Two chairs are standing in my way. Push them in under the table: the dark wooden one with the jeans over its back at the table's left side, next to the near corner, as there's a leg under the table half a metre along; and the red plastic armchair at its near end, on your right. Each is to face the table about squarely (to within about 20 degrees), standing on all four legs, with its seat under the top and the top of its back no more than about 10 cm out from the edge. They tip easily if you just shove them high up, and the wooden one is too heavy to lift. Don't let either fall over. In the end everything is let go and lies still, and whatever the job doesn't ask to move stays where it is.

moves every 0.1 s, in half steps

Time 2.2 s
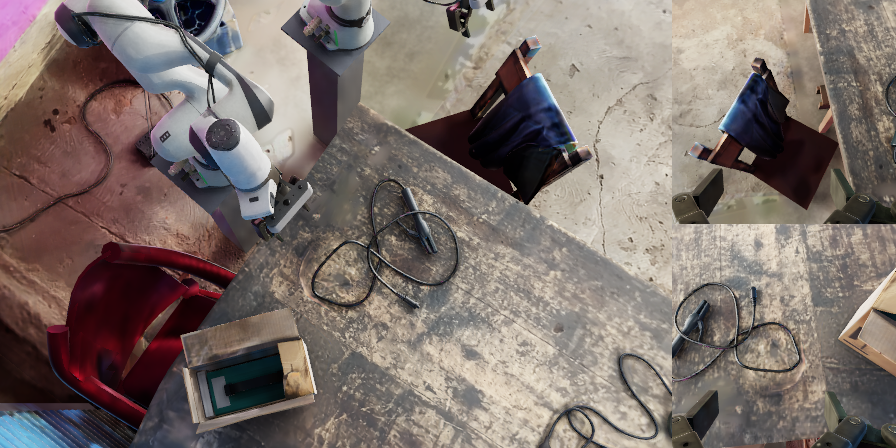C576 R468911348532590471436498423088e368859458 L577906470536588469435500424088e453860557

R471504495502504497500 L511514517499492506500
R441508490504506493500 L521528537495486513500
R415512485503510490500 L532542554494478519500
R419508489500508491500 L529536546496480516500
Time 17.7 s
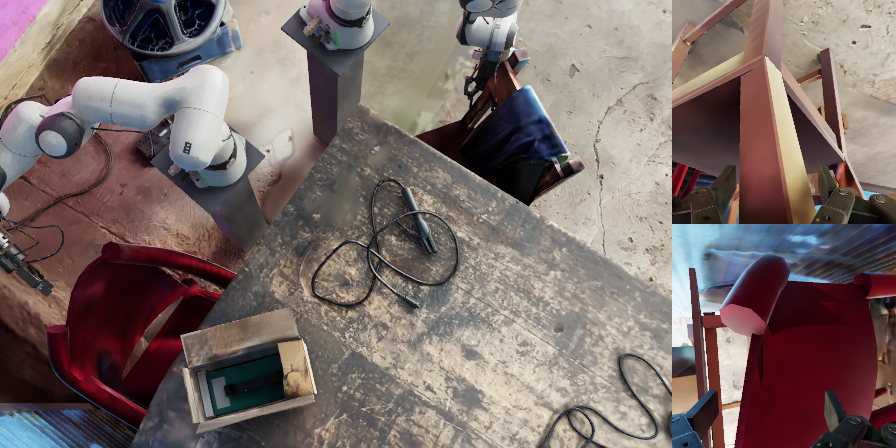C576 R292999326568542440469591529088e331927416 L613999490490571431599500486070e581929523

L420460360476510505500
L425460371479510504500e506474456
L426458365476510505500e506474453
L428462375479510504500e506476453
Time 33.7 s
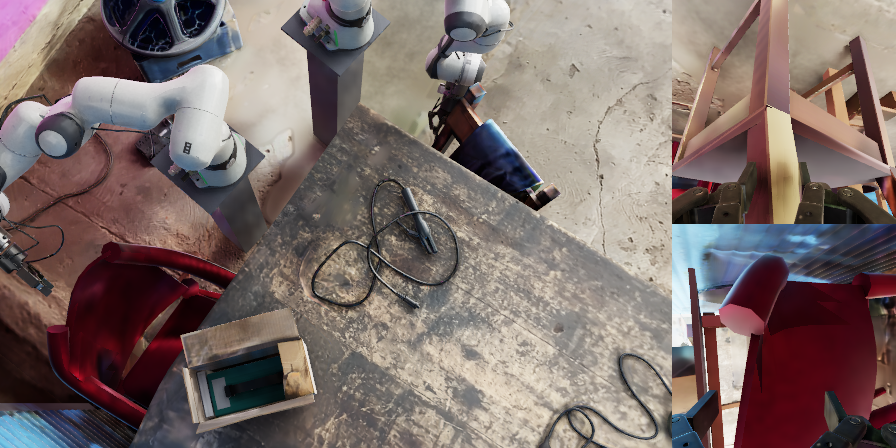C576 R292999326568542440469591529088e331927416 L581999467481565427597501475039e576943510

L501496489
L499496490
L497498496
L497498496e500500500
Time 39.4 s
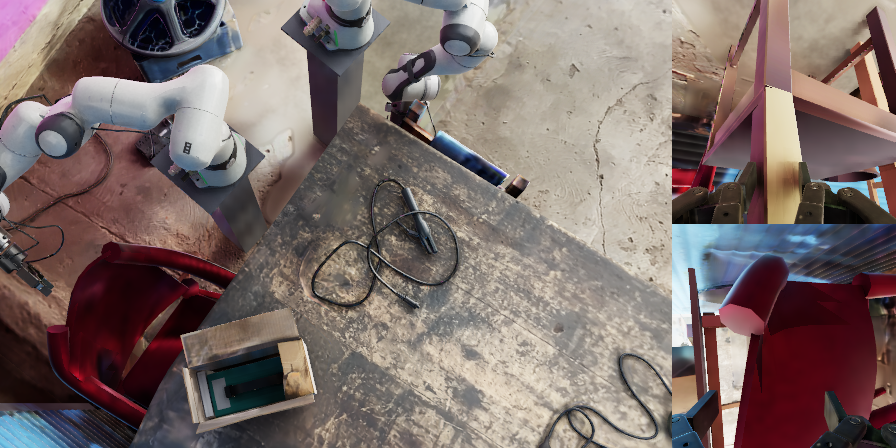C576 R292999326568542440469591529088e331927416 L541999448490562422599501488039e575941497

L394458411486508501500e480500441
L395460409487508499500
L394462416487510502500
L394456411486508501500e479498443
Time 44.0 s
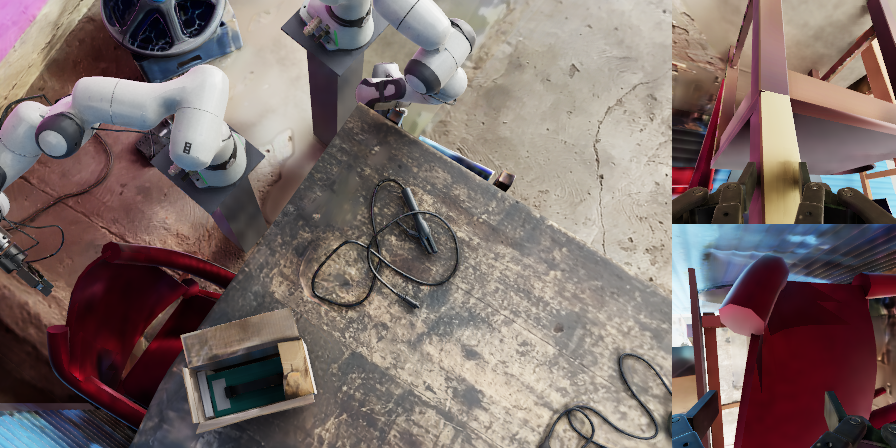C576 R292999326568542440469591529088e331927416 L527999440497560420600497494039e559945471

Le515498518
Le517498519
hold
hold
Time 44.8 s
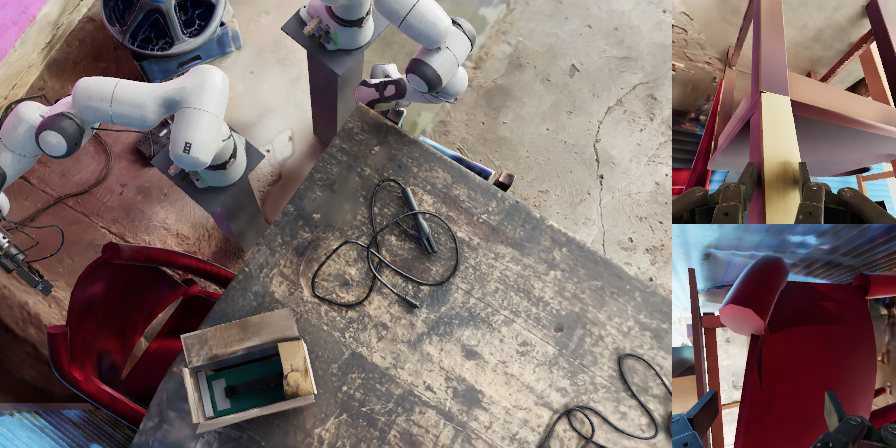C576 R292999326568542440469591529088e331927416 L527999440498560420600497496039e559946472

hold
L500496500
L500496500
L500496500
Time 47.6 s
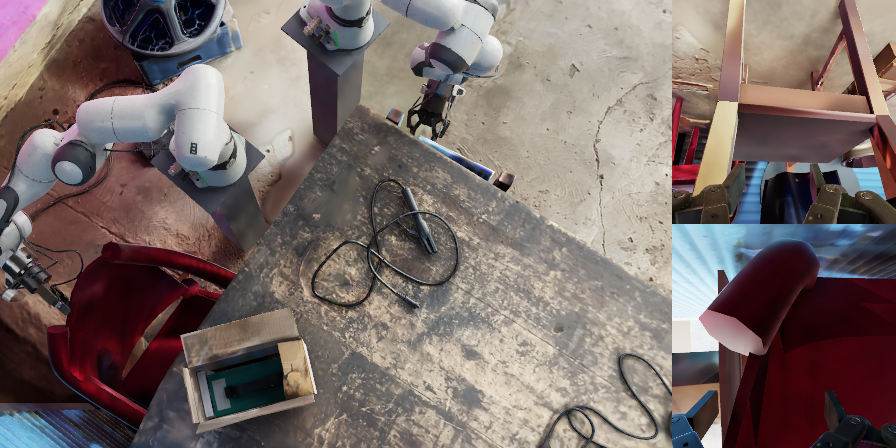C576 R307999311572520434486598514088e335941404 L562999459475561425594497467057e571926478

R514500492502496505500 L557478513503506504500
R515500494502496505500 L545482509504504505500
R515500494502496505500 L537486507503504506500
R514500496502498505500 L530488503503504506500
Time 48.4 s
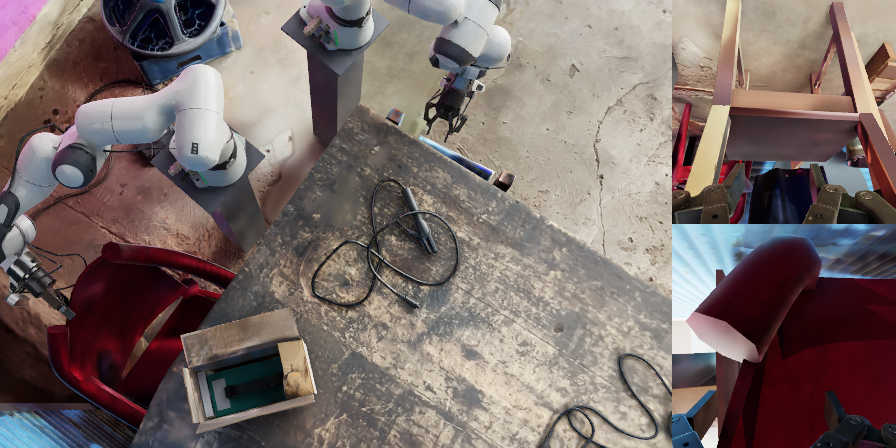C576 R309999308572519433486598513088e335940403 L574999462471562427592498461057e573922481

R508496502504496505500 L517492498502500505500
R508496502504496505500 L515494497
R507498504504498505500 L512496495
R504498505504498505500 L507498495
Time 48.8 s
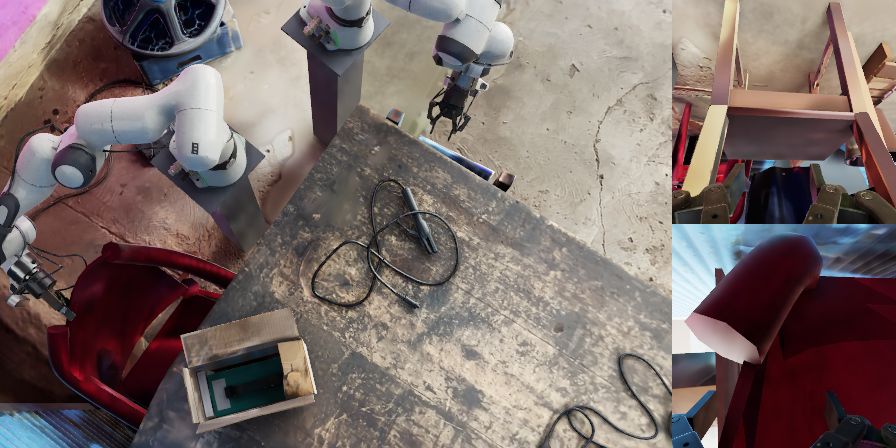C576 R310999308572519434486598514088e335940403 L576999463471562427592498461057e574921482

R504498505504498505500 L501498494
R503496506503496506500 L499500493
R503496506503496506500 L499500493
R503496506503496504500 L499500493
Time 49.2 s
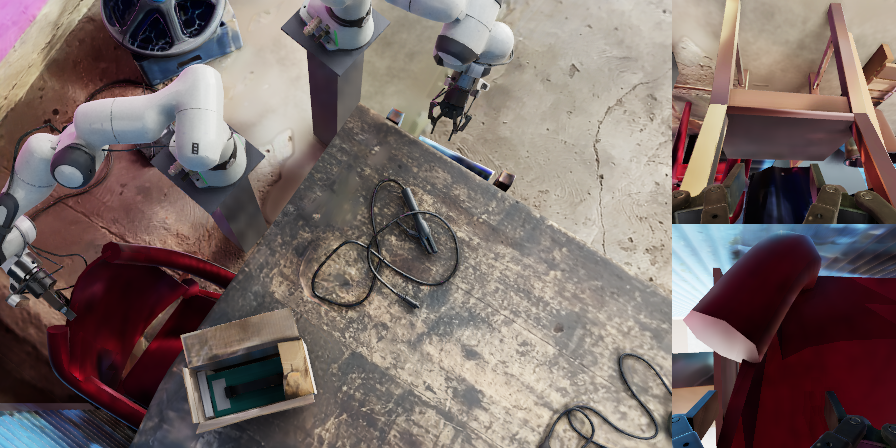C576 R310999308572521434485598514088e334938403 L577999462470562427592499461057e574921482

R503496504 L498500495
L496500495
L495500497
L495500497
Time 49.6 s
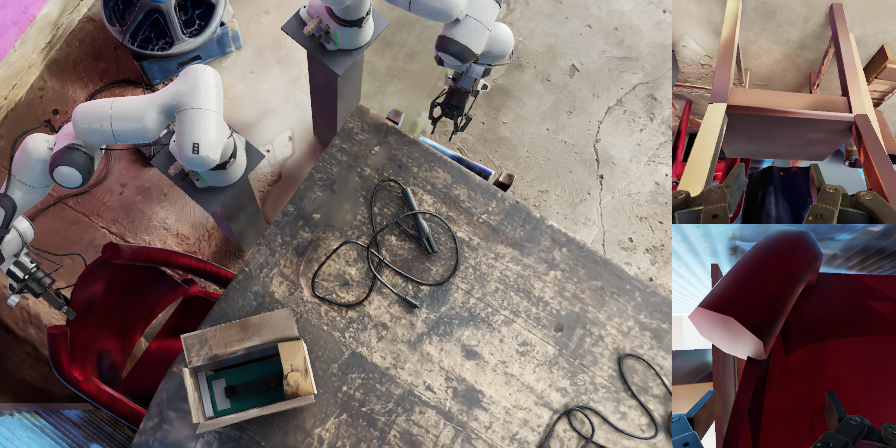C576 R310999308573522436484597515088e334936402 L577999462470562428592500461057e574921482

L497500498
hold
hold
hold
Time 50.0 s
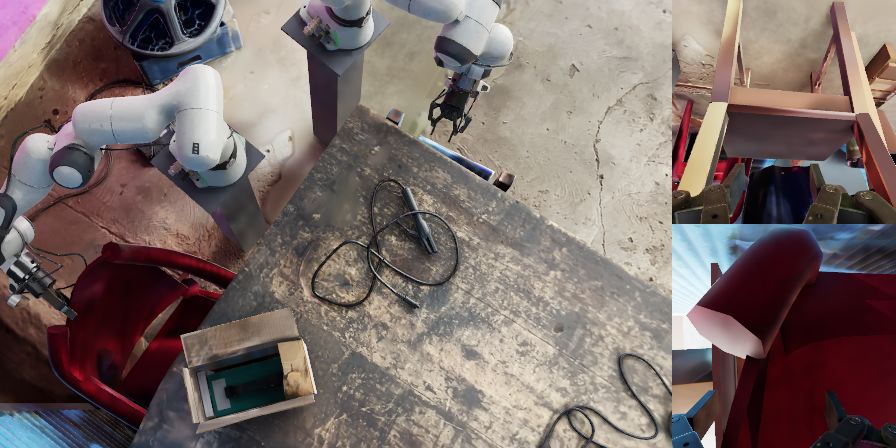C576 R311999309573522436484597515088e334936402 L576999462469562428592500461057e573921481

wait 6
R497500498
R497498498
R497498498
R497498498
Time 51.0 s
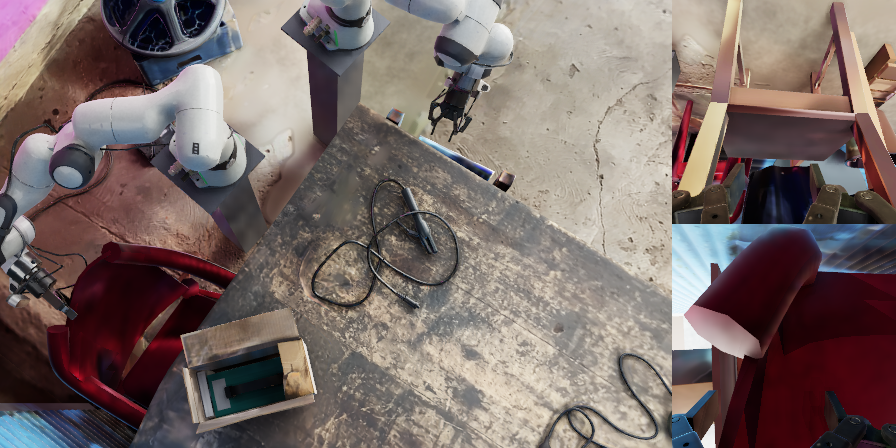C576 R311999309573522435484598515088e334937402 L577999462469562428592500461057e573921482

hold
hold
R508502498500494500500
R520506493500488500500
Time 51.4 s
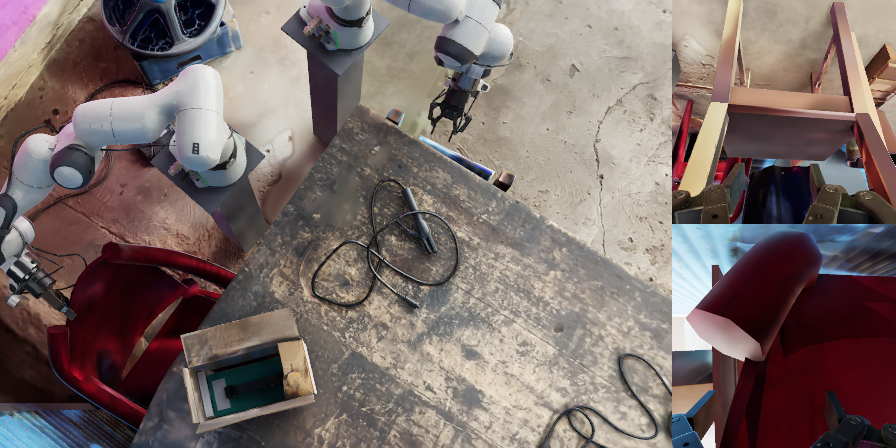C576 R310999308573521435484598514088e334937401 L576999462469562428592500461057e573921482

R531510490500482500500
R539514487501478503500
R544520486503476504500
R547524490504474505500
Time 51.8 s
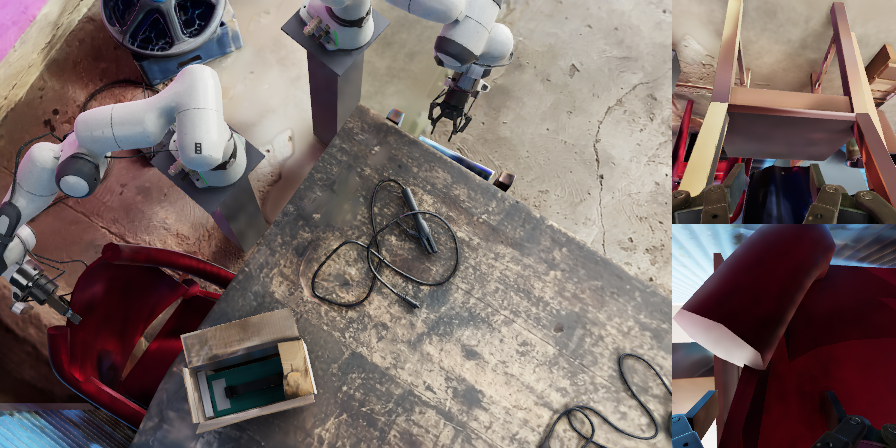C576 R315999305577519440484598511088e336941397 L576999462469562428592500461057e573921482

R550524493504472505500
R557528495505472503500
R566540496508476502500
R575546493507484499500
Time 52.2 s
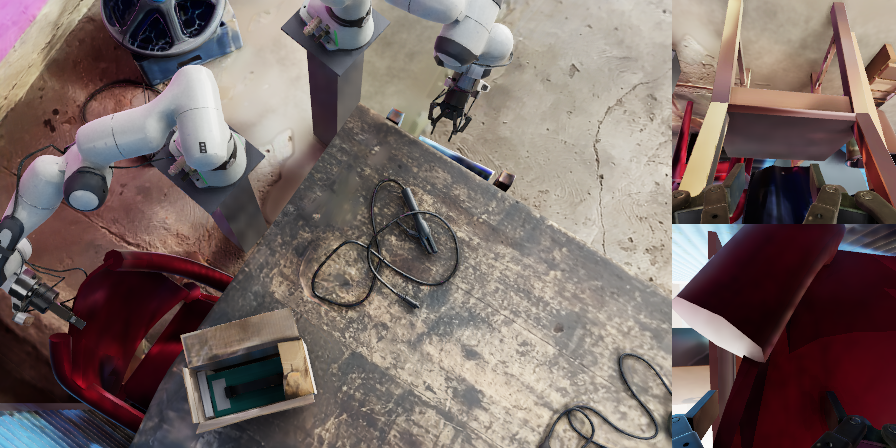C576 R318999301582522447480597510088e339943390 L576999462469562428592500461057e573921481

R577542493505490496500
R574540502504492497500
R582540500506492497500
R591540498505492498500
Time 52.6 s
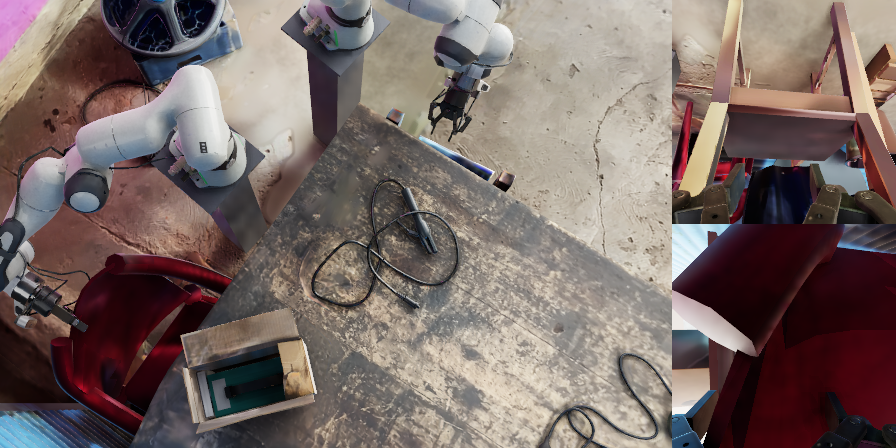C576 R319999300582521446481598510088e339942390 L576999462469562428592500461057e573921481

R600540494505490498500
R605540492505488498500e483464509
R611542490505488498500e487468507
R619546488504488500500e487468507
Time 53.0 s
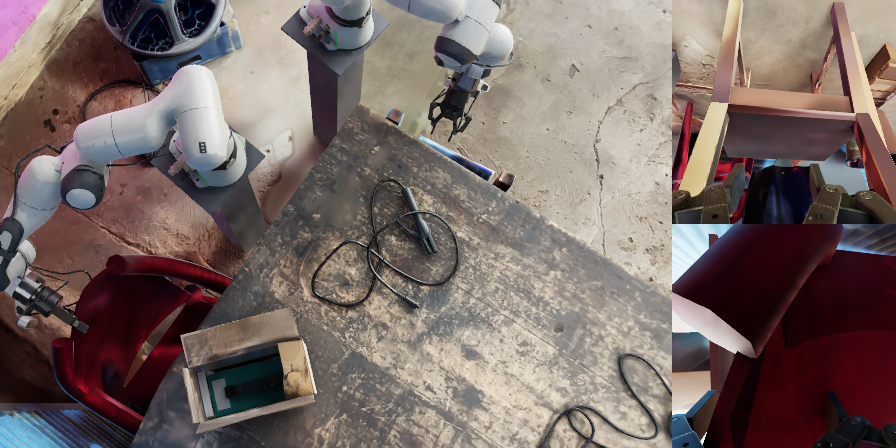C576 R320999299581521445481598509088e338940391 L576999462469562428592500461057e573921481

R637544480505486498500
R639548484508484502500e486460501
R642546483507484499500e487458499
R500500500500500500500
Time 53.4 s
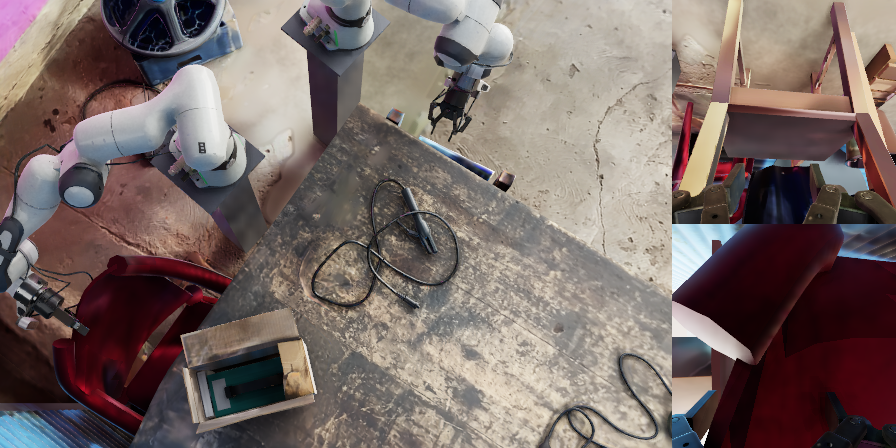C576 R320999297580520443482598509088e337939391 L576999462469562428592500461057e573921481

R500500500
hold
R506498501
R512496500
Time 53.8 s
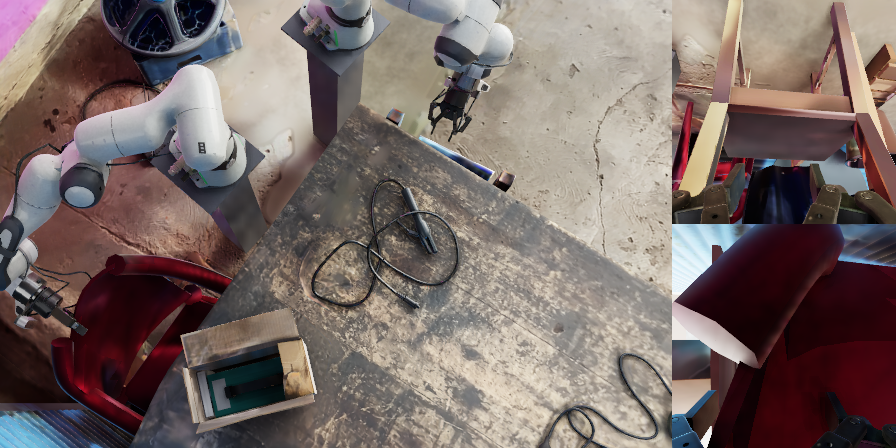C576 R319999297579520442481598509088e338940391 L576999462469562428592500461057e573921481

R511496501
R511496501
R511496501
R511496501
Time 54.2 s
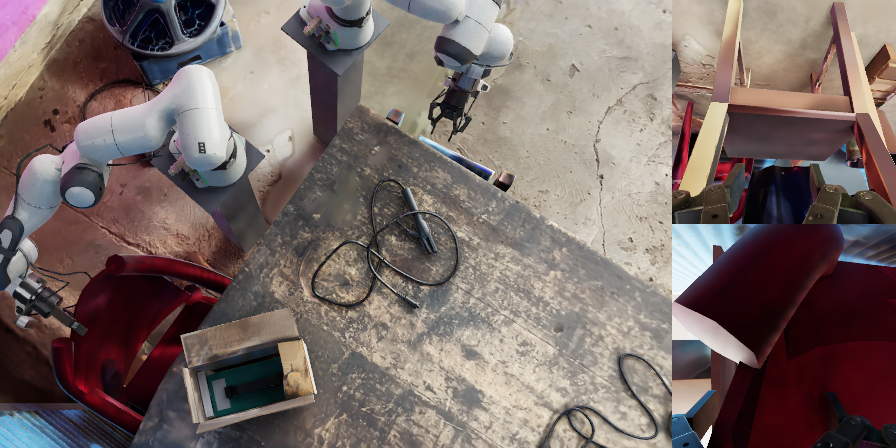C576 R319999297579520442482598509088e338941392 L576999462469562428592500461057e573921481

R522508498502500497500
R537520495502504497500
R551532490501506494500
R566544484502510492500
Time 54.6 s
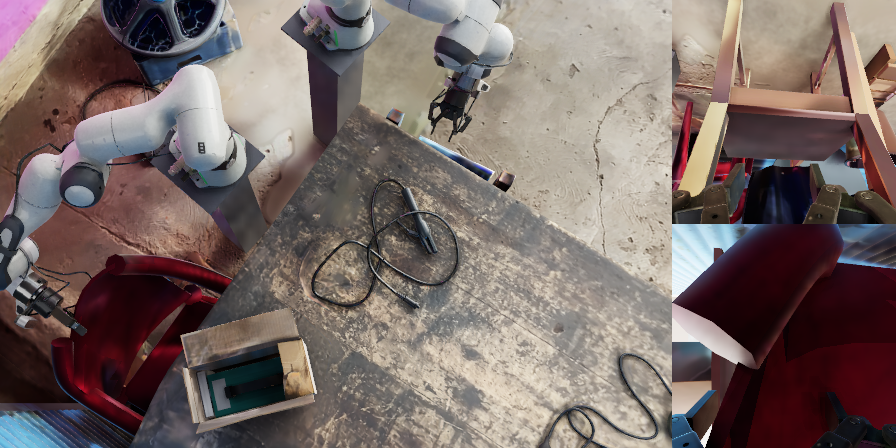C576 R319999297578519440483598508088e338941392 L576999462469562428592500461057e573921481

R578554484502510492500
R589568483504510493500
R596568487506508494500
R604570489507506495500
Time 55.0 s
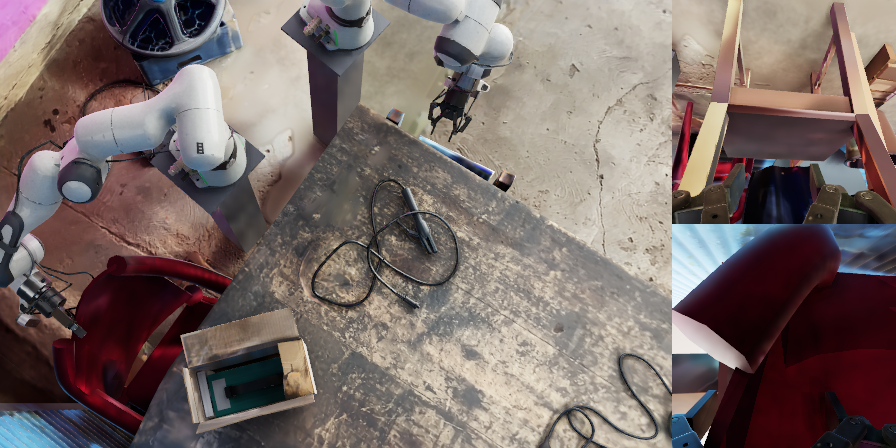C576 R319999294574514435488599507088e337941394 L576999462469562428592500461057e573921481

R616570484506504497500
R625572485509498500500
R621576492510496503500e493476496
R629574487510494503500
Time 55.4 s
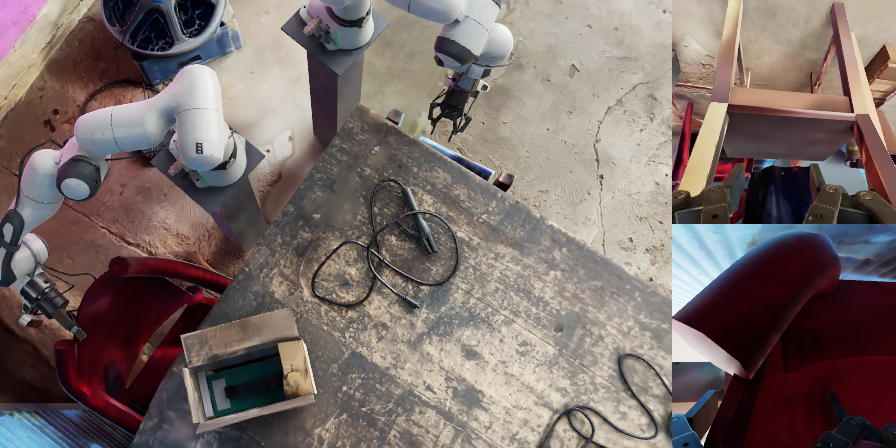C576 R319999293572511432491599506088e337941396 L576999462469562428592500461057e573921481

R628578491511494504500e492474493
R639574488511492501500e493472492
R640578491511490504500e492472489
R655574485511488501500e493470487
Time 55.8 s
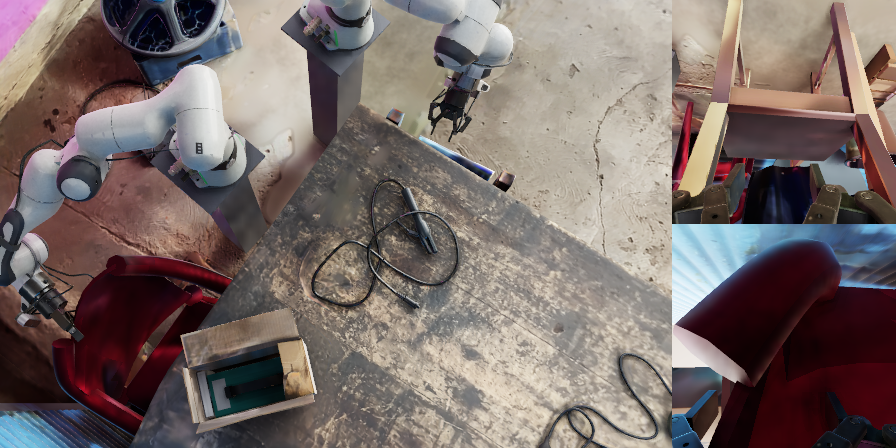C576 R317999292571512430490599506088e337941396 L576999462469562428592500461057e573921481

R655574488511488501500e493468484
R659574485511488501500e493466484
R647578495514486503500e492468486
R658576492512486502500e493466484
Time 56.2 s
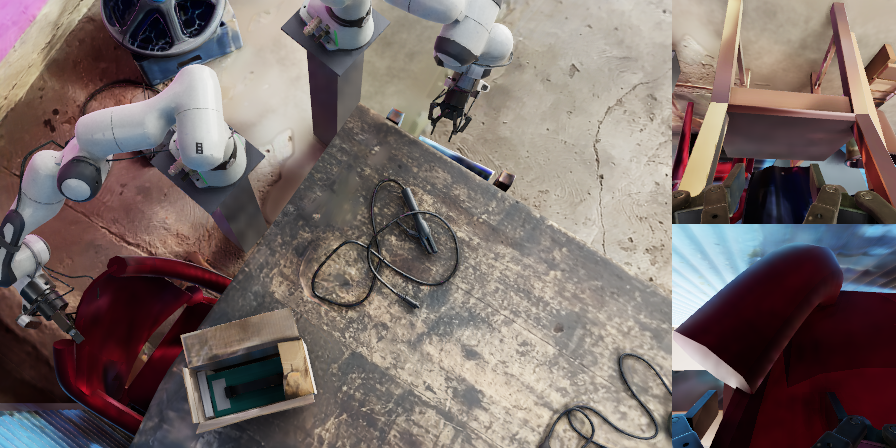C576 R317999291570510429491599505088e337941395 L576999462469562428592500461057e573921481

R660580493514484503500e494466483
R672580488515484502500e493464480
R660582495516484504500e493466480
R500500500500500500500
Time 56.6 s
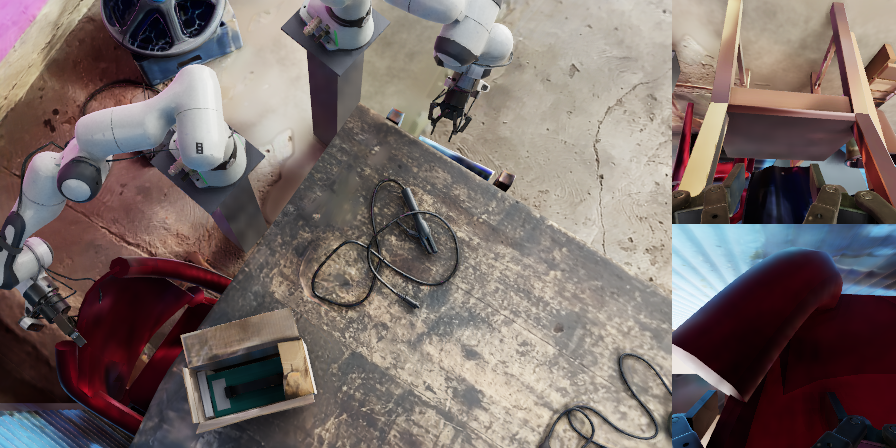C576 R319999288569508428492600504088e337941395 L576999462469562428592500461057e573921481

R500500500500500500500
R497506505
R511504504
R511504504
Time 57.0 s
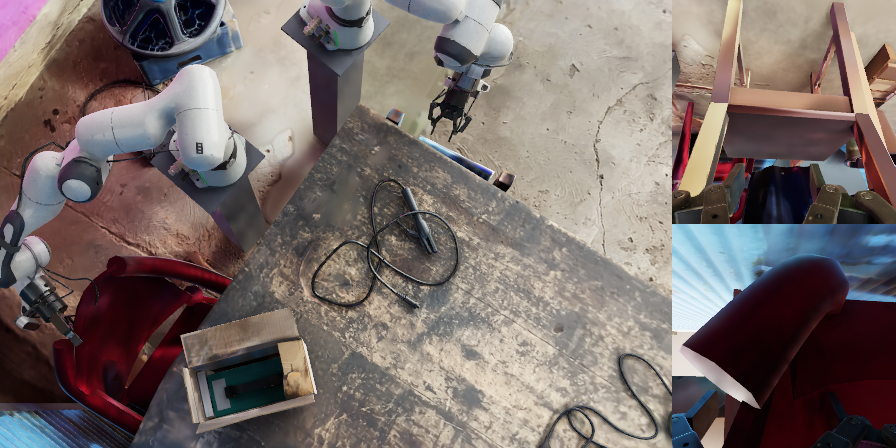C576 R317999288568509427491600504088e337942395 L576999462469562428592500461057e573921481

R511504504
R511504504
R512504502
R515506502510498503500
R522506498517498507500
R530516491524500511500
R535522490530498517500
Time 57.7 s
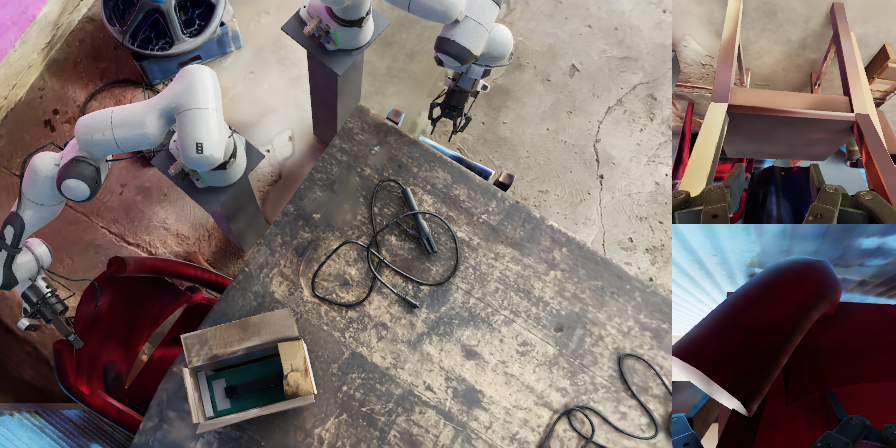C576 R317999286566513426490599508088e337940395 L576999462469562428592500461057e573921481

R543524492533498518500
R552532497535496519500
R561538502529496514500
R569556499529496514500e488438489
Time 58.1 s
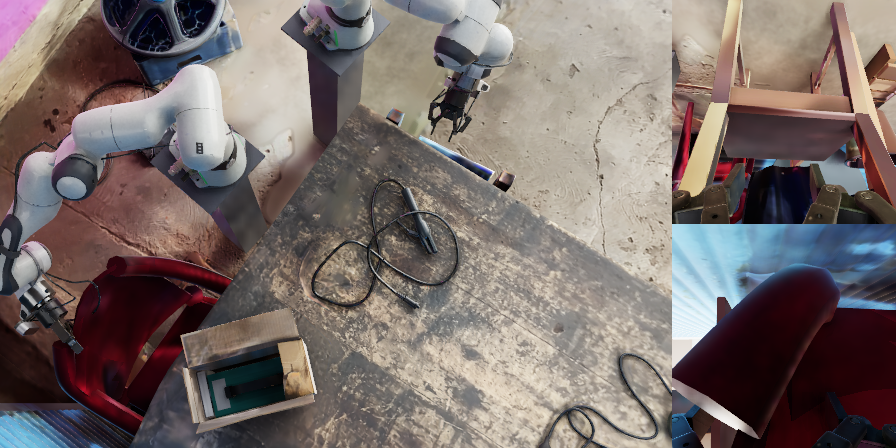C576 R317999284565518426487598512088e335936394 L576999462469562428592500461057e573921481

R587564491529496514500e490442485
R598572493527494513500e492448482
R608572487527494513500e492446482
R621578485529494514500e493444480
